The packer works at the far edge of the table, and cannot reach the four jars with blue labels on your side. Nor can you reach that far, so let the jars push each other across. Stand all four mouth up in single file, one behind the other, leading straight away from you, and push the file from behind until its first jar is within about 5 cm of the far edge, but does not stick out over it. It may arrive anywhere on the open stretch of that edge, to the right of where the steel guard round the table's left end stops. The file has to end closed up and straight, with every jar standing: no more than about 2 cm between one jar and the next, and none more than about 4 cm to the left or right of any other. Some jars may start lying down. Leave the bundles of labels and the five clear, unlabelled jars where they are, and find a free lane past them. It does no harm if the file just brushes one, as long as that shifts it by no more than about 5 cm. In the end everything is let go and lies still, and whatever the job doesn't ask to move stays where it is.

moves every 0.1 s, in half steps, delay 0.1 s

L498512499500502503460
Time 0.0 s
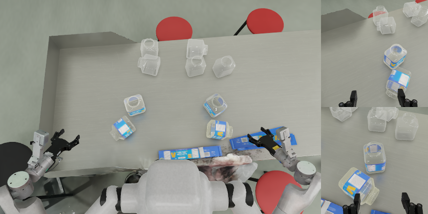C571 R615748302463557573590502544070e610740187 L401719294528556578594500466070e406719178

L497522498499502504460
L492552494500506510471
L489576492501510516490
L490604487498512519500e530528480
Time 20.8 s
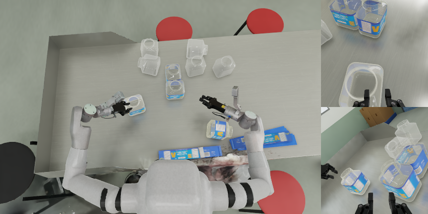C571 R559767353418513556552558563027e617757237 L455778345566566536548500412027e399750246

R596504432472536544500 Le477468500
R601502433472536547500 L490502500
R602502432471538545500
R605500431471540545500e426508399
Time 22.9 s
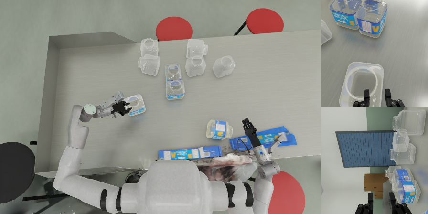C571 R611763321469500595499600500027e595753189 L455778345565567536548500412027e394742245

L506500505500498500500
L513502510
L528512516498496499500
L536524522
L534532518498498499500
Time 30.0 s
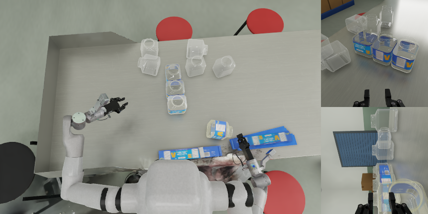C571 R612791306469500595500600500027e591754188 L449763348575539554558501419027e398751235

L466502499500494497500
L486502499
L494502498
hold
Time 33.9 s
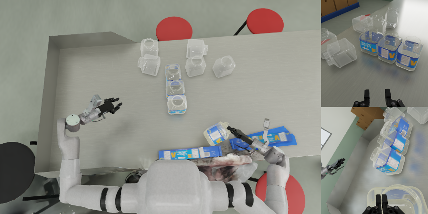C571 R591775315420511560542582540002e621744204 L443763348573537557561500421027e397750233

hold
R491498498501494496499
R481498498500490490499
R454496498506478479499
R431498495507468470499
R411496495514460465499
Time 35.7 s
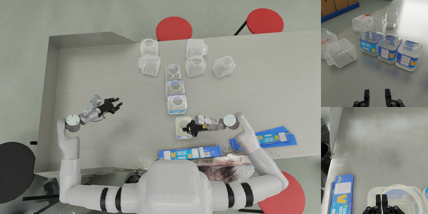C571 R528779312414550496496502600002e626746246 L443763348573537557561500421027e397750233

R475524539497504510498
R492526537495506506498e489504524
R494522531e495496526
R500514523
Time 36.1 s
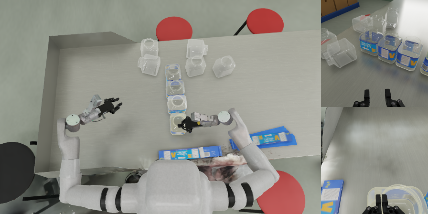C571 R523784318411546495495501600002e621750252 L443763348573537557561500421027e397750233

R498508516
R497506508
R498504503
R499504502500500500526e508488506
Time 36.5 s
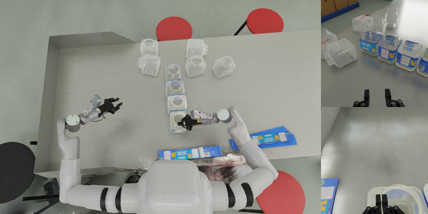C571 R523786321411546496495500600002e621750255 L443763348573537557561500421027e397750233

R500506500500500500526e510484507
R503504502501500498519
R500500503500502500505
hold
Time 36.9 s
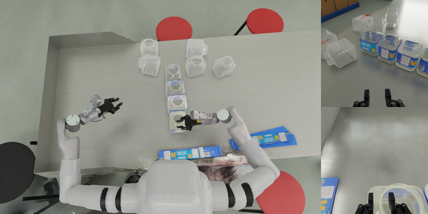C571 R523786321411546496495500600026e622748256 L443763348573537557561500421027e397750233

hold
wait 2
R504490501
R510478500
R516460502
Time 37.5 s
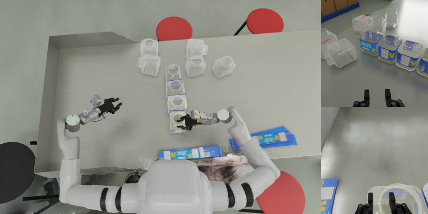C571 R523786321411545496496500600027e622748255 L443763348573537557561500421027e397750233

R519448502500502503500
R512424511496526519500
R505410514487546533500
R509436502476556532500
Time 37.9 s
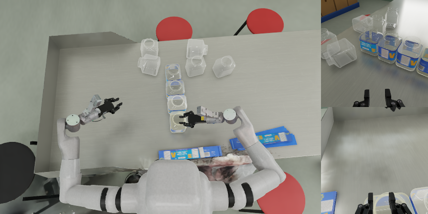C571 R526773324408539504505501600027e626745252 L443763348573537557561500421027e397750233

R513460500465560529500
R520492490457556520509
R526516485452552514509
R532546474445550503505
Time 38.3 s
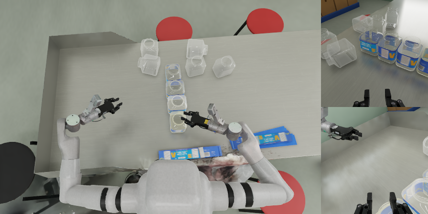C571 R530762327412524542548532582032e629743232 L443763348573537557561500421027e397750233

R534568465440548497500
R533582450440540493500
R532590444441532488500e467526447
R527596438443524482500e467532467
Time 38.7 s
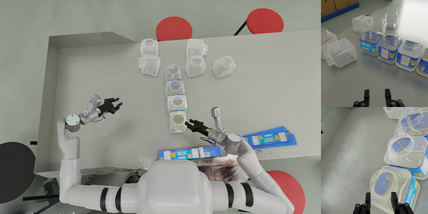C571 R538777320431550553572556541035e627744220 L443763348573537557561500421027e397750233

R519590439449520481500
R501582446458512483500
R487574455465506486500
R466558479480502493500
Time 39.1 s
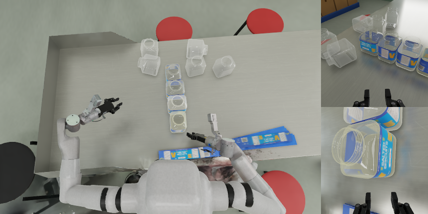C571 R542797307446575538583554511035e621750217 L443763348573537557561500421027e397750233

R446542499494500498500
R437534510
R436532512
R453522509
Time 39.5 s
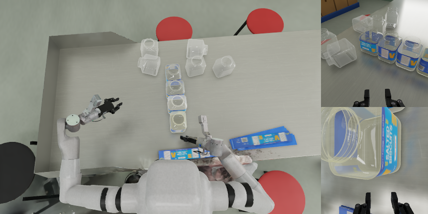C571 R533806306449579533585552507035e615758221 L443763348573537557561500421027e397750233

R468512506
R488506506
R495502504
hold
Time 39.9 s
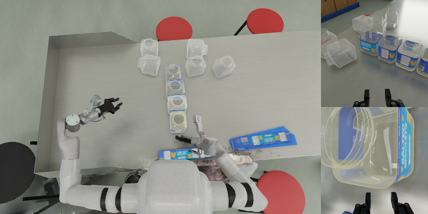C571 R527809307448579533585553507035e610762223 L443763348573537557561500421027e397750233

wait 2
R499500504
R497500508
R496500515
R494498518
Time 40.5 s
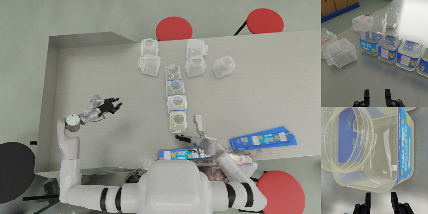C571 R526809308448579534585553507035e609762225 L443763348573537557561500421027e397750233

R494498528
R493498535
R495498546
R493498552
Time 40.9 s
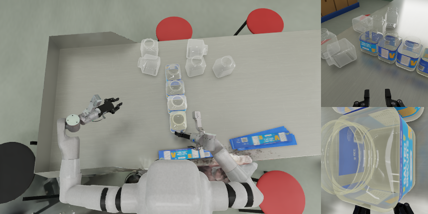C571 R526809313448579533585553507035e607764228 L443763348573537557561500421027e397750233

R493496562
R492496570
R495496576
R492496580
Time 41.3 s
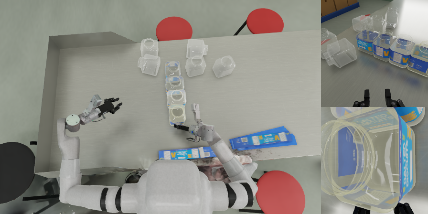C571 R524809326448579533585553507035e603767240 L443763348573537557561500421027e397750233

R491494581e488492576
R490492580e490486576
R497492583
R494492584
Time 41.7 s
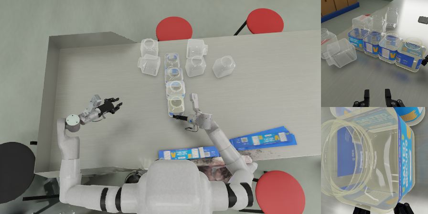C571 R523810341448579533585553507035e599766254 L443763348573537557561500421027e397750233

R491494581
R491494581
R490494576e486470568
R491492571e490466566
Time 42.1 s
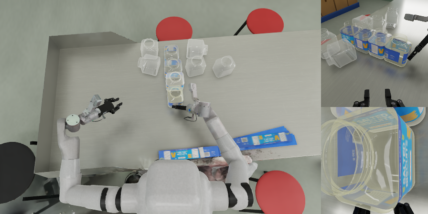C571 R522810357448579533585553507035e594763266 L443763348573537557561500421027e397750233

R499492564
R499492557
R494496541
R495496534
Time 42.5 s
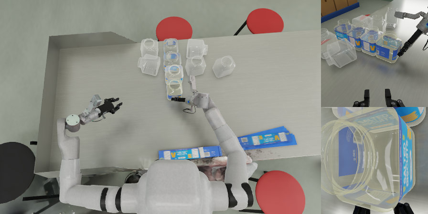C571 R521809369448579533585553507035e591758276 L443763348573537557561500421027e397750233

R496496522e502478524
R496496515e508480519
R506498509
R504498505
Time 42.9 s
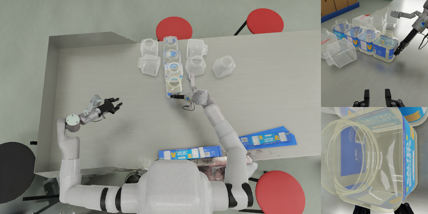C571 R520809372448579533585553507035e591755281 L443763348573537557561500421027e397750233

hold
hold
hold
R502498491
R501498478
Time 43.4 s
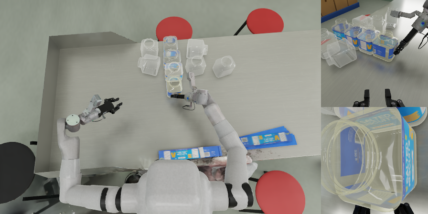C571 R520809373448579533585553507035e591754281 L443763348573537557561500421027e397750233

R505498461
R506498449
R507474438
R508448433e545504461
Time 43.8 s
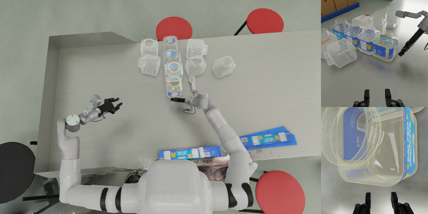C571 R521807364448579533585553507035e595757275 L443763348573537557561500421027e397750233

R508428433e548496466
R511424433
R508434443
R507448455
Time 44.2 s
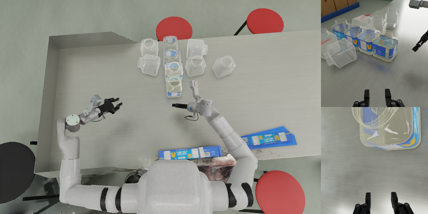C571 R522793351448579533584553507035e603757269 L443763348573537557561500421027e397750233

R505466471
R503478482
R502490491e514488501
R502496497e513490502
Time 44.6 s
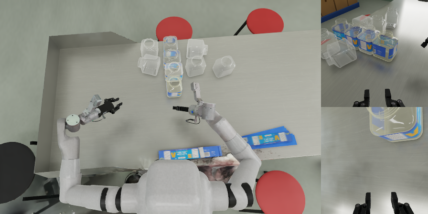C571 R522787346448579533584553507035e607756267 L443763348573537557561500421027e397750233

hold
hold
hold
hold
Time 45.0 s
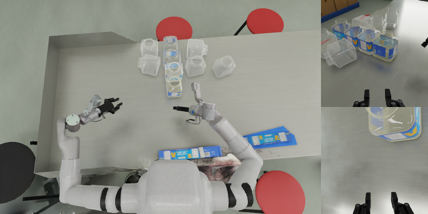C571 R523786345448579533585553507035e608755267 L443763348573537557561500421027e397750233

hold
hold
hold
hold
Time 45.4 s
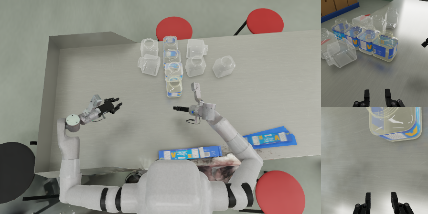C571 R523786345448579533585553507035e608755267 L443763348573537557561500421027e397750233

hold
hold
hold
hold
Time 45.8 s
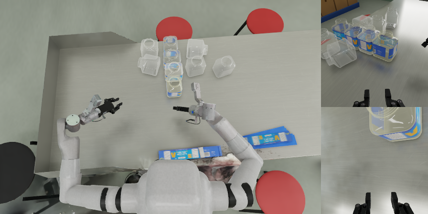C571 R523786345448579533585553507035e608755267 L443763348573537557561500421027e397750233

hold
hold
hold
hold
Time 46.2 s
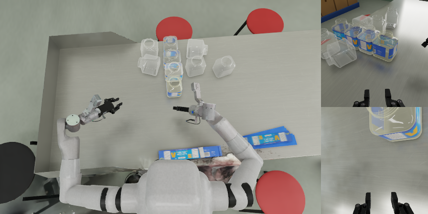C571 R523786345448579533585553507035e608755267 L443763348573537557561500421027e397750233

done
